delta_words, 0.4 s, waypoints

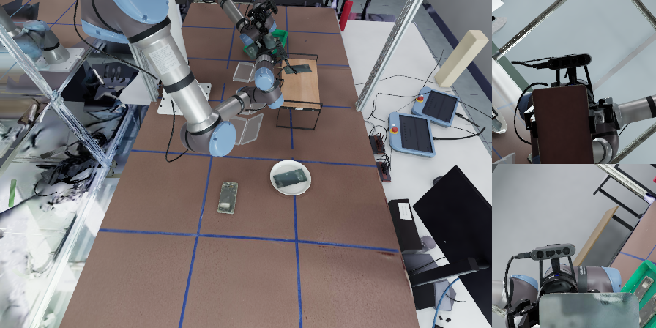R 94 663 1135, 7 12 99, 53 83 -13, 68. L 66 659 1250, -6 0 -100, -64 -76 4, 88. Camera 991, 1 83 56, 100 -1 0

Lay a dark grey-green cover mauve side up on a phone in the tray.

R left 10 up 20 away 41 tipaway 6 tipright 8 close 17 L left 1 near 5 tipaway 0
